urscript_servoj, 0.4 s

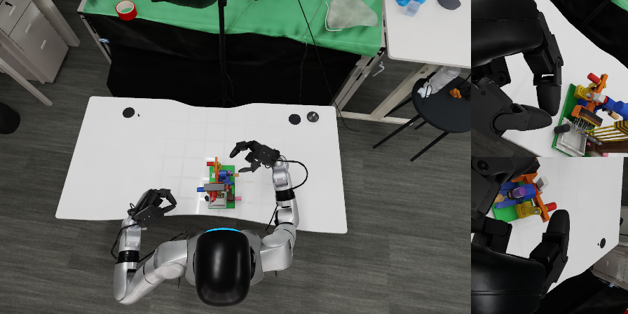R joints -31 -24 5 3 4 28 44, 308 -39 214, -43 84 -33, 89 46 3, 51, tips 2 55 135, -1 116 130, -42 45 65. L joints 35 49 16 -21 -14 -7 -24, 172 188 164, -9 -75 -65, -98 18 -8, 0, tips 17 -83 121, 16 -87 126, -36 -43 61. Camera -3 -33 1091, 36 0 -93, -2 -100 0
servoj([-0.5382, -0.4257, 0.0885, 0.0553, 0.0736, 0.4915, 0.7731]) # right
rq_move(125) # right
set_thumb([0.002, 0.055, 0.135]) # right
set_index([-0.001, 0.116, 0.130]) # right
set_middle([-0.042, 0.045, 0.065]) # right
servoj([0.6057, 0.8465, 0.2837, -0.3634, -0.2434, -0.1219, -0.4218]) # left
rq_move(255) # left
set_thumb([0.017, -0.083, 0.121]) # left
set_index([0.016, -0.087, 0.126]) # left
set_middle([-0.036, -0.043, 0.061]) # left

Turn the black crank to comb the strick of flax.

servoj([-0.3938, -0.4081, 0.2585, -0.0670, -0.1796, 0.7412, 0.5036]) # right
rq_move(163) # right
set_thumb([0.003, 0.061, 0.135]) # right
set_index([0.000, 0.111, 0.130]) # right
servoj([0.6405, 0.8545, 0.3194, -0.3973, -0.1921, -0.1227, -0.3974]) # left
set_middle([-0.036, -0.043, 0.060]) # left
